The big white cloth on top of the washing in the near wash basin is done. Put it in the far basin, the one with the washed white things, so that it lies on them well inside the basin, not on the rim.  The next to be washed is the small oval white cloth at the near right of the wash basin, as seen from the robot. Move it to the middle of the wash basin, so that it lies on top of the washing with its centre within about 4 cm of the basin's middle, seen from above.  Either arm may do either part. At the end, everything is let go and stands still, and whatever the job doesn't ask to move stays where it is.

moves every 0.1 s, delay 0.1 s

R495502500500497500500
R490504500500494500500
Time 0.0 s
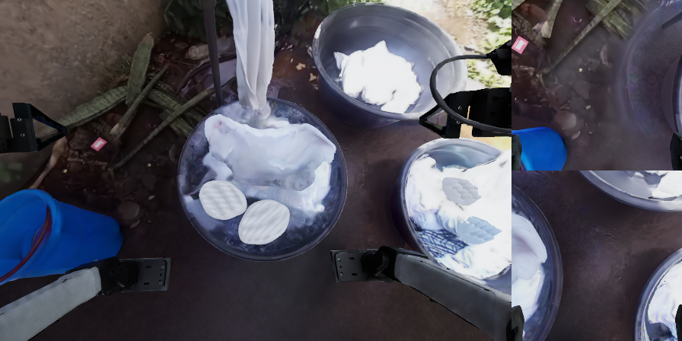C572 R592579299496588547600501506098 L405578293500589546600499501098

R481507499500488500500
R472508500501482500500
R464508499502477500492
R460508498502474500492
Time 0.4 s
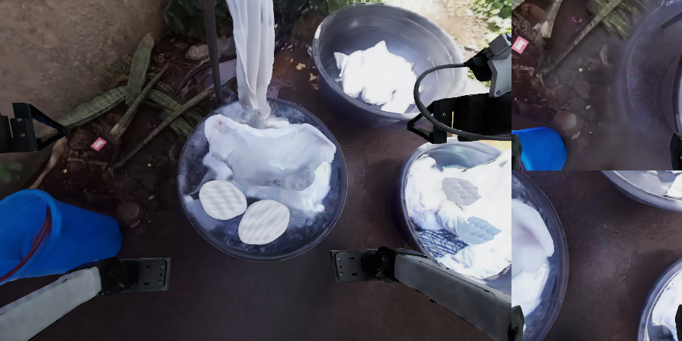C572 R587582299492589544599501516097 L405578293500589546600499501098

R459509498502473500492
R459509498502473500500
R459510497502473501495
R458509497502473501500
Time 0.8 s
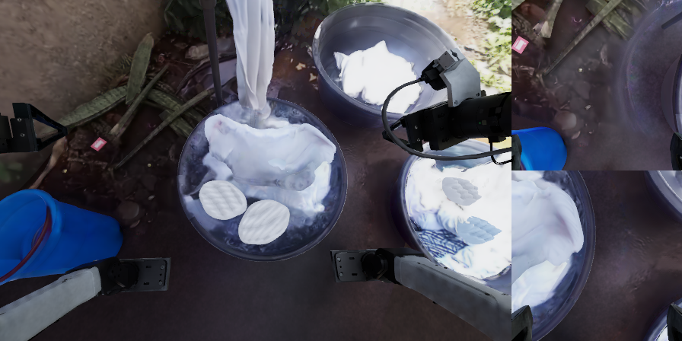C572 R575587299482590540591501541087 L405578293500589546600499501098

R458510497502472501495
R458511498502472501500
R458513498500472501494
R458515498499472501500
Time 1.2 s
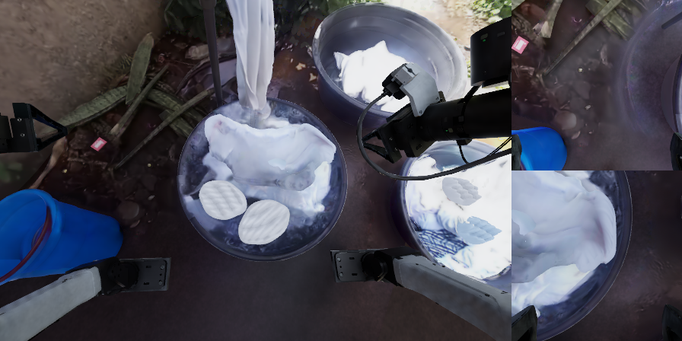C572 R563590298472589535577500563080 L405578293500589546600499501098

R458515498500472501494
R458515497500472501500
R458514497500472501495
R458514497500472502500
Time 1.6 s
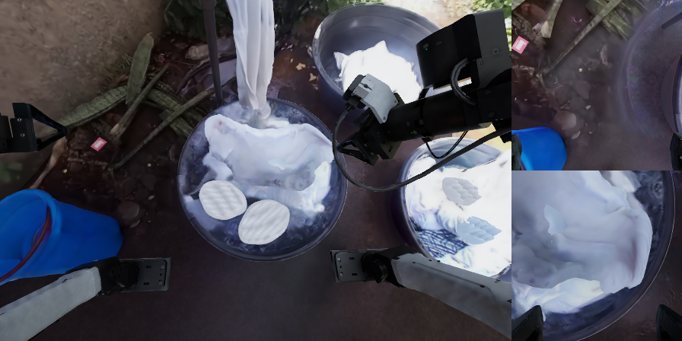C572 R551595298464590525558500582073 L405578293500589546600499501098

R458513497500472502494
R458511497501472502500
R458509499502473503494
R461503501503475504500
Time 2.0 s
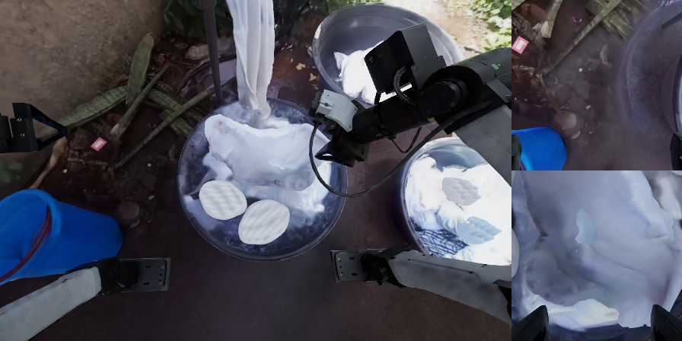C572 R539602297460591511534503594066 L405578293500589546600499501098

R468498502503479504500
R472496502503482504500
R475496501503484504500
R477496499502486504500
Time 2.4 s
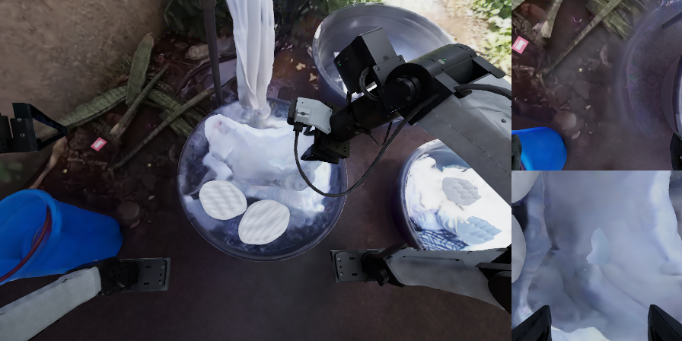C572 R531605297459591504516503599063 L405578293500589546600499501098

R479496499502488504500
R482495499502489504500
R483495500502490503500
R483495500502491503500
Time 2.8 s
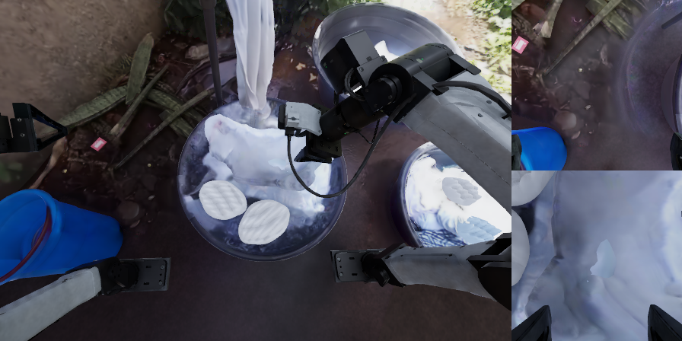C572 R527606297458591500506503600063 L405578293500589546600499501098

R483496500501491503500
R485496499501492503495
R487495500501493503500
R489493499501495503500
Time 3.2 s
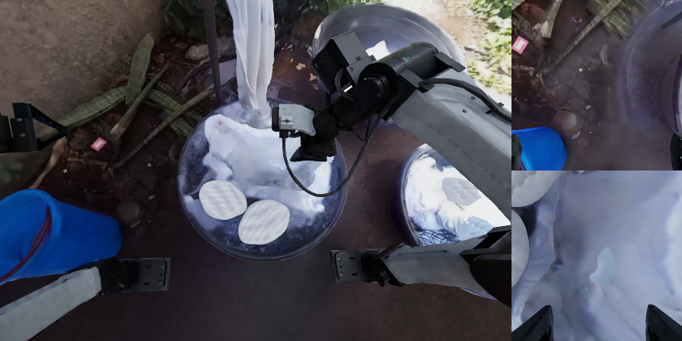C572 R525607297458591498501503600060 L405578293500589546600499501098

R491492500501496504500
R491492499500496504500
R492493499500497503500
R492493500501497503500
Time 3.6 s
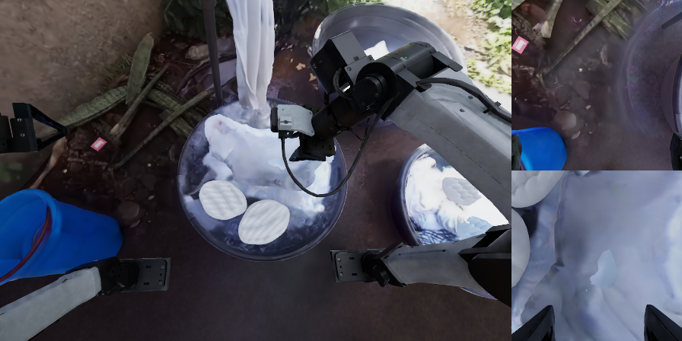C572 R524607297458591497499502600059 L405578293500589546600499501098

R493495500501497503500
R495497499
R497498500
hold
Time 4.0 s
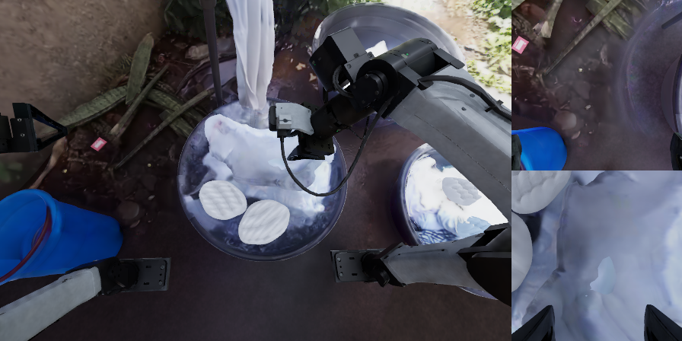C572 R522606297456590497497502600059 L405578293500589546600499501098

hold
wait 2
R501506503499497501500
R502512506499493502500
R504521512499487505500
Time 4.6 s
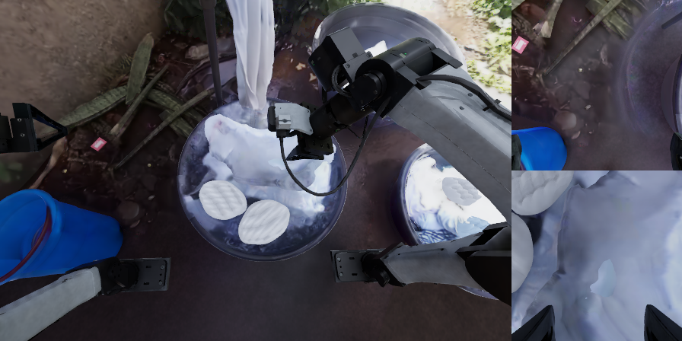C572 R521606297455589495494502600059 L405578293500589546600499501098

R506527516499483507500
R507531518499480509500
R506531517499477510500
R504530516500478510500
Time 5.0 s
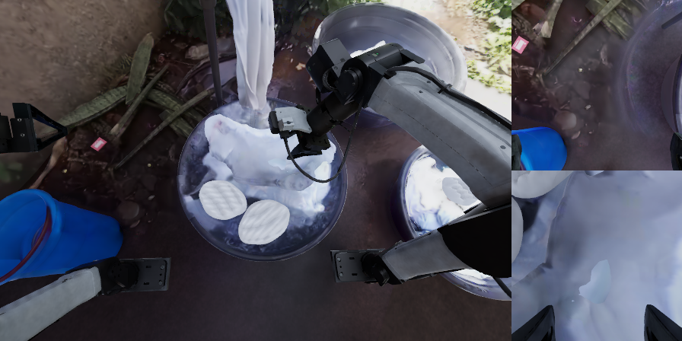C572 R523616301452586484478506597059 L405578293500589546600499501098

R504528515501479510500
R504529509502485508500
R504531505502490506500
R504528501501495504500
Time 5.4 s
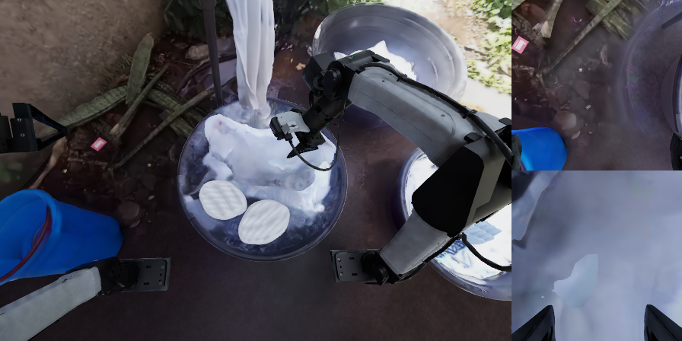C572 R523626306449582475459503591059 L405578293500589546600499501098

R507529496498498501500
R508525495496500500500
R508519495496501499500
R508519495496501498460
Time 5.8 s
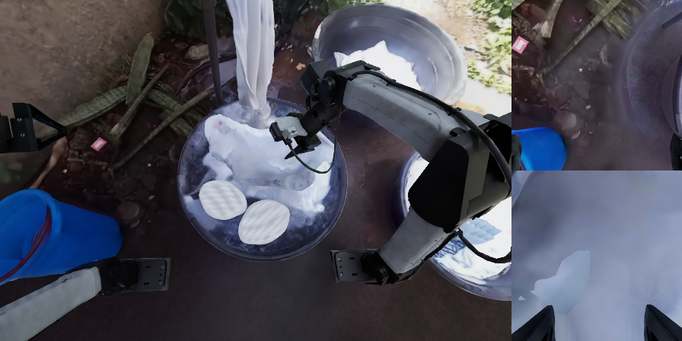C572 R522631307447581475456498590059 L405578293500589546600499501098

R508519495496501498460
R510520496497501496463
R510519499499501495480
R510519501500502495492
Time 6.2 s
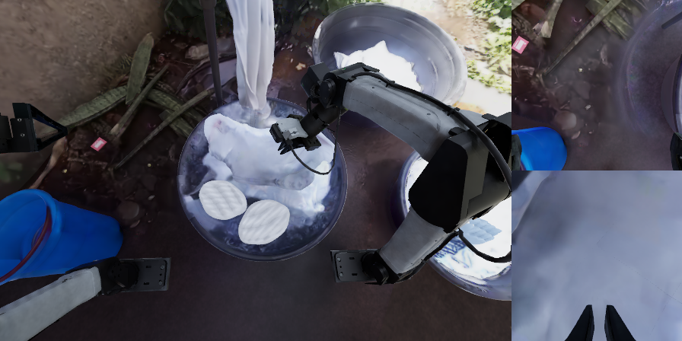C572 R522631305445579472455500589010 L405578293500589546600499501098

R510518501499502495492
R510517501499502495492
R510515501499502495492
R511505501499502495492
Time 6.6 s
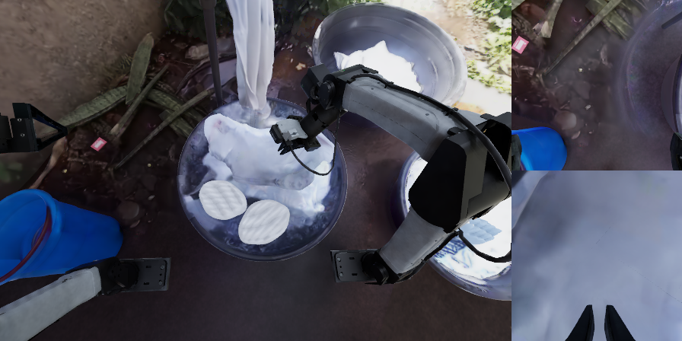C572 R522632305445579473455500589009 L405578293500589546600499501098

R513494500499502495492
R517477498500504496492
R522461497501507496492
R530450496502513498492
R534441497505519500492
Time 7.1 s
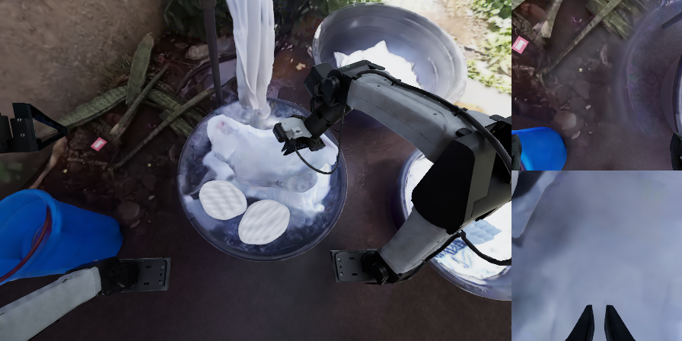C572 R524628303446579471457503590009 L405578293500589546600499501098

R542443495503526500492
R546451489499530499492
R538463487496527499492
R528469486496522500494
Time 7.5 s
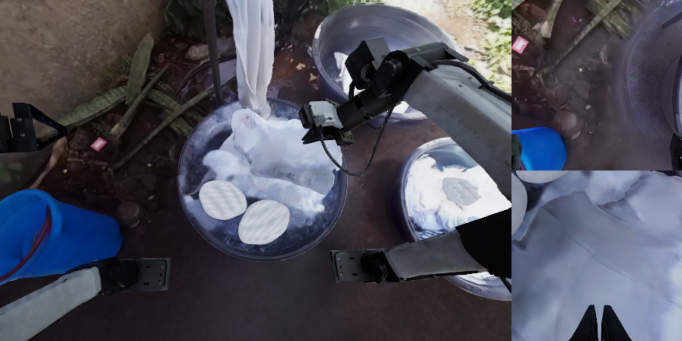C572 R535610303439579490477495597003 L405578293500589546600499501098

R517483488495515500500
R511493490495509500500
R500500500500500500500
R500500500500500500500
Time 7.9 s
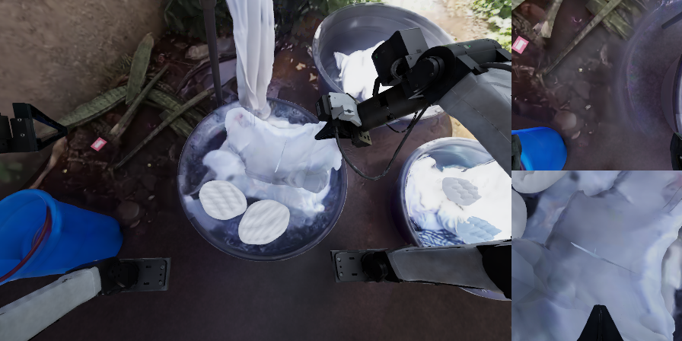C572 R539604302438578497489495599000 L405578293500589546600499501098

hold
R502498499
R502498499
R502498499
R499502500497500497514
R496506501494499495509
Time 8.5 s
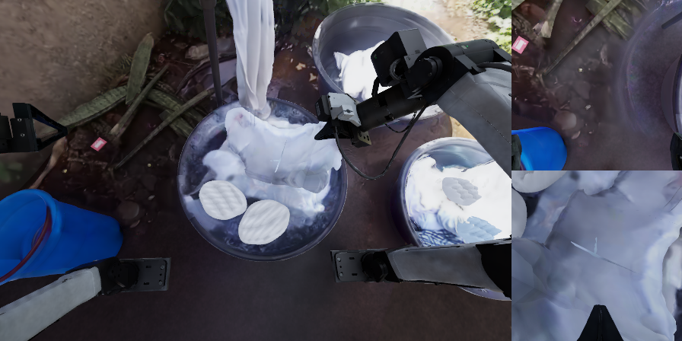C572 R539605302438578496489496599002 L405578293500589546600499501098

R492513504491498490519
R489518504488496486513
R487520505487496484523
R488521507487497483516
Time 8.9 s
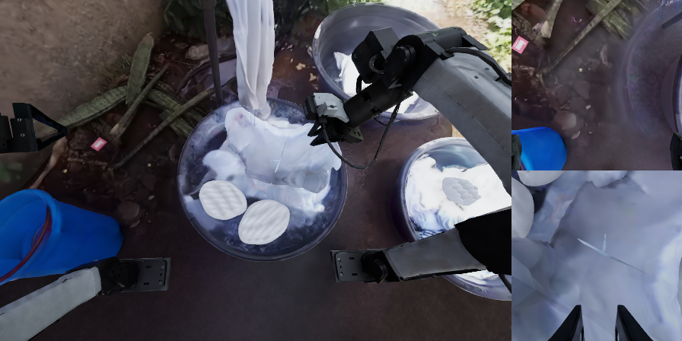C572 R536609303446583484485509598027 L405578293500589546600499501098

R489522508487497482521
R490523508488497482514
R493526507492497481512
R496526504496497482506
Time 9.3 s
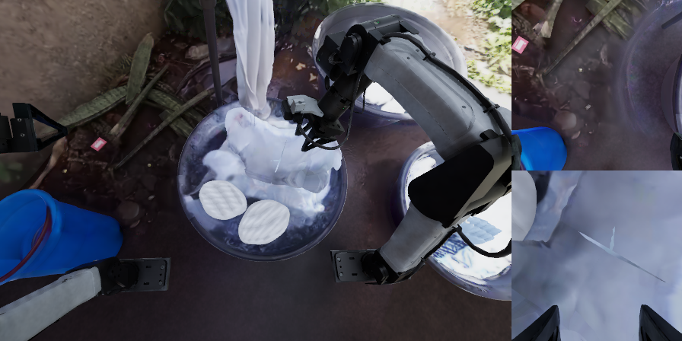C572 R532616305462587467482528594053 L405578293500589546600499501098

R499518502498498486500
R503515501500499488500
R505514500501499489500
R504514499501499490500
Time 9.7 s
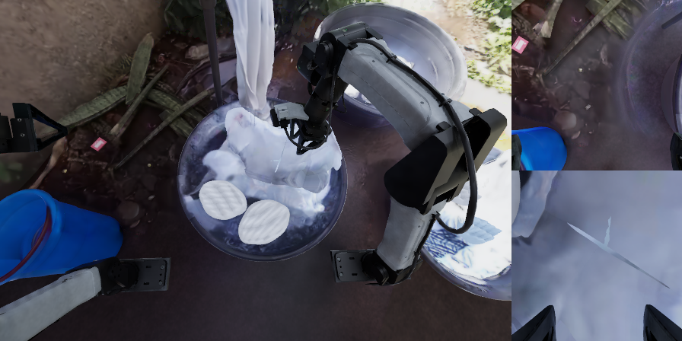C572 R531623306475590464483533593058 L405578293500589546600499501098

R503515499501499492500
R504515498500500493500
R507515495499500494500
R507515494498500495500
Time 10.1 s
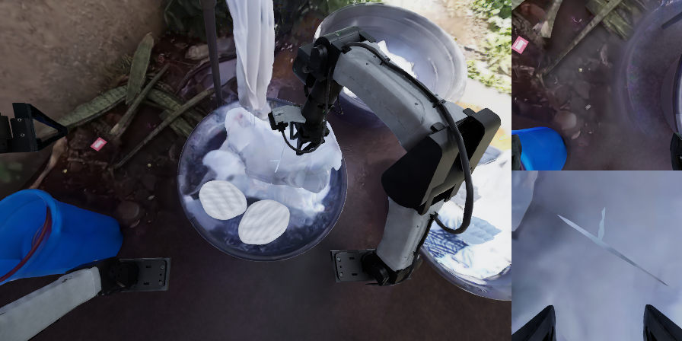C572 R531625306480592466483531593058 L405578293500589546600499501098

R507513494498500495500
R508513493498500495500
R508512494498500495500
R508511494498500495500
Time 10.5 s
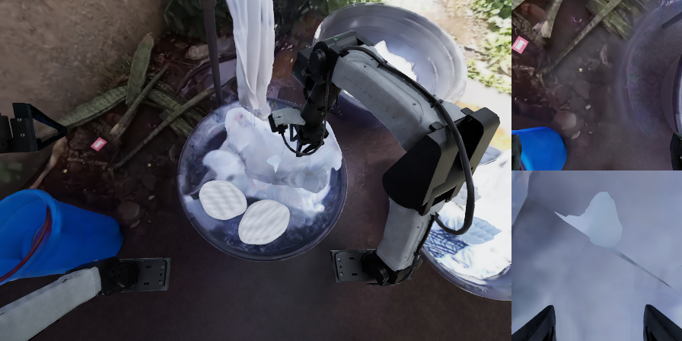C572 R532627306480592466483531593058 L405578293500589546600499501098

R508510494498500495500
R508510494498500495500
R508510494498500495500
R508510494498500495500
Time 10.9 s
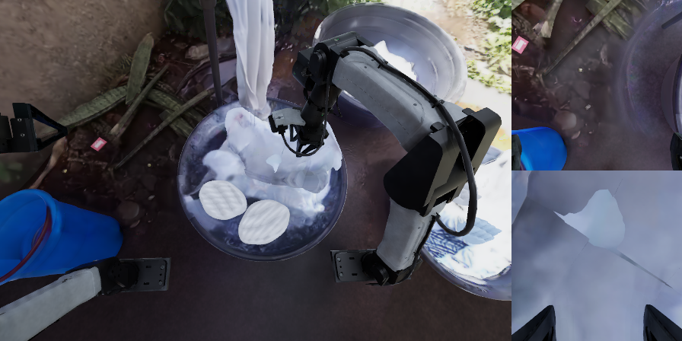C572 R532627306480592466483531594058 L405578293500589546600499501098

R508510494497500495500
R508510494497500495500
R508510494497500495500
R507509495497500496500
R507509495497500496500
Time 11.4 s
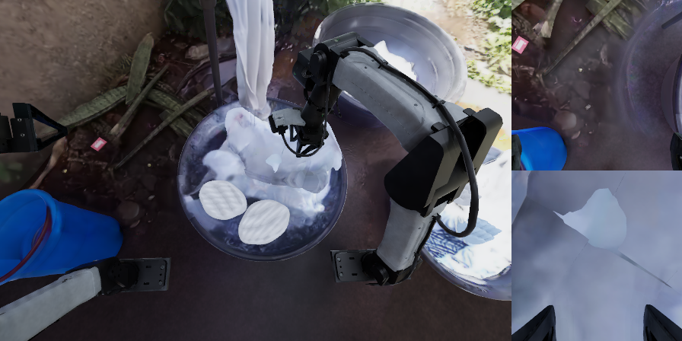C572 R532627306480592466483531594058 L405578293500589546600499501098

R507509495498500496500
R506509495498500496500
R507509495497500495500
R507509495497500495500
R506509495497500495500
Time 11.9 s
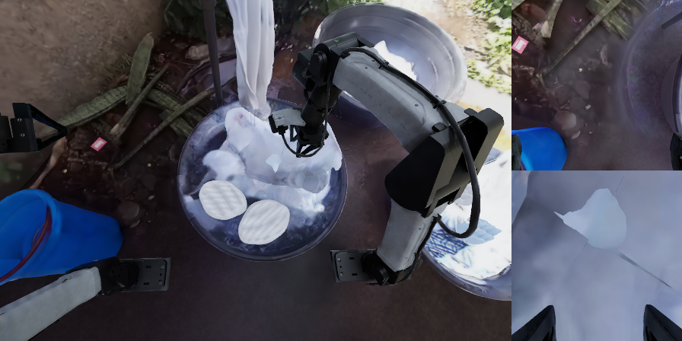C572 R532627306479592467483530594058 L405578293500589546600499501098

R507509496497500495500
R507509496497500495500
R506509496497500495500
R506509496497500495460
R506509496497500495460
R510511496498500494463
R511511496498500493482
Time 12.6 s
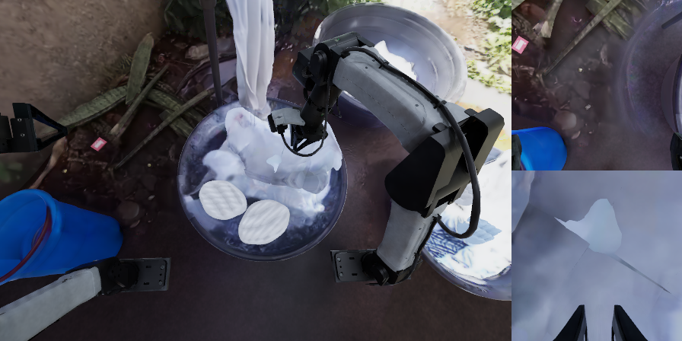C572 R531627305478591466483531594014 L405578293500589546600499501098

R509511498499500494491
R508509499499500494491
R508508500499500495491
R508508500500500495491
R508508500500500495491
R507508500499500495491
R507503500500500497491
R505498501502500499491
R503488502504500503491
R501479502506500508491
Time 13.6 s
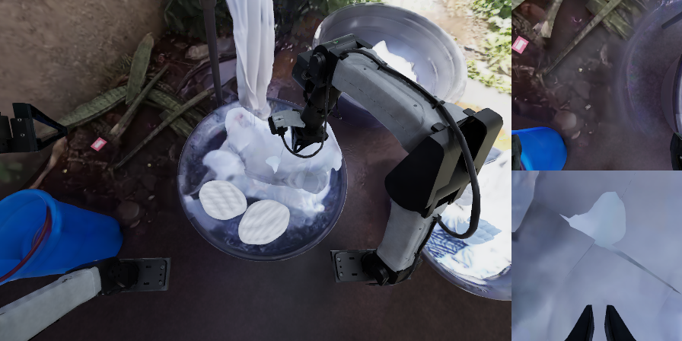C572 R531627305479591465482532593010 L405578293500589546600499501098

R503469501509501513491
R506460500510503518491
R509451499511505522492
R509447498512506524492
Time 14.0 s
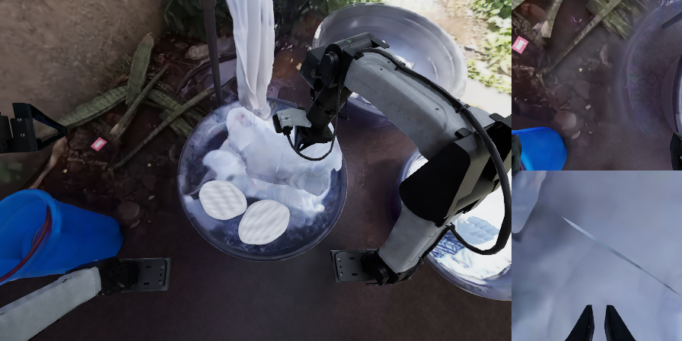C572 R533623304471591470481525595010 L405578293500589546600499501098

R506446497512506526492
R504446494512505527492
R500451494511503525492
R497455494509502523492
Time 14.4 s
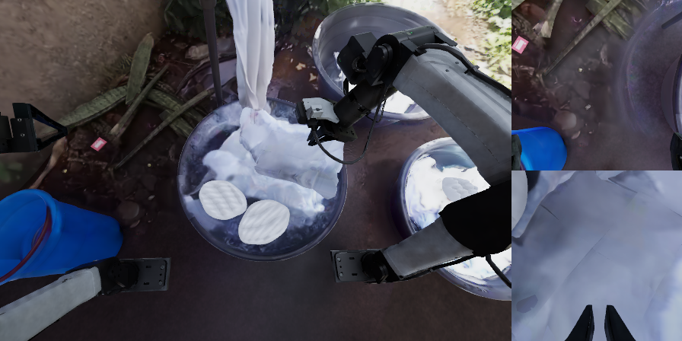C572 R539613304454587482485512598010 L405578293500589546600499501098

R493463496508500519492
R491469497506499515492
R490473497506499513492
R490474498506499511492
